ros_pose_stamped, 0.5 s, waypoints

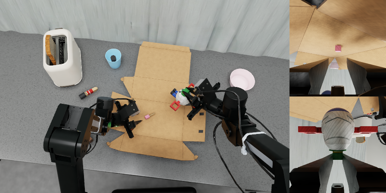R 392 -114 229, 65 67 -36, -72 70 1, 18. L 352 68 50, 26 -75 -61, 92 38 -7, 36. Camera 60 52 956, 40 -2 -92, -2 -100 1
right_pose: {position: {x: 0.3919, y: -0.1141, z: 0.2289}, orientation: {x: -0.319, y: 0.761, z: 0.223, w: 0.518}}
right_gripper: {position: 0.0178}
left_pose: {position: {x: 0.3520, y: 0.0677, z: 0.0500}, orientation: {x: 0.486, y: 0.754, z: -0.272, w: 0.348}}
left_gripper: {position: 0.0358}

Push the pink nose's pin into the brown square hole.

right_pose: {position: {x: 0.3882, y: -0.1084, z: 0.2292}, orientation: {x: -0.484, y: 0.668, z: 0.334, w: 0.457}}
right_gripper: {position: 0.0000}
left_pose: {position: {x: 0.3509, y: 0.0679, z: 0.0485}, orientation: {x: 0.490, y: 0.752, z: -0.274, w: 0.344}}
left_gripper: {position: 0.0355}
